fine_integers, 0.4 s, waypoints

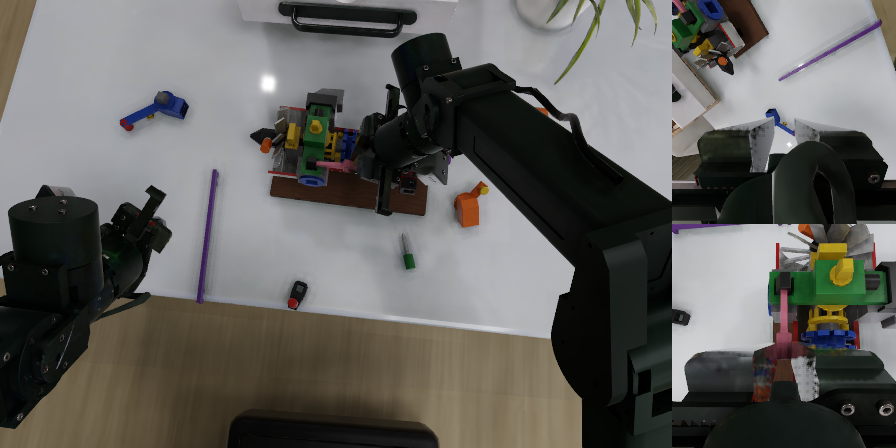R 450 4 143, 0 50 -86, 100 -5 -3, 12. L 322 239 214, 56 -3 -83, -68 55 -48, 21. Camera 207 12 773, 24 2 -97, 7 -100 0
45017,369,14298,-19742,-18634,-5089,1165,32186,23910,21431,-12152,22963,-4154,2110

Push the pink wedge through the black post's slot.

45133,1784,14077,-19750,-18546,-5049,0,32176,23906,21432,-12158,22983,-4147,2214
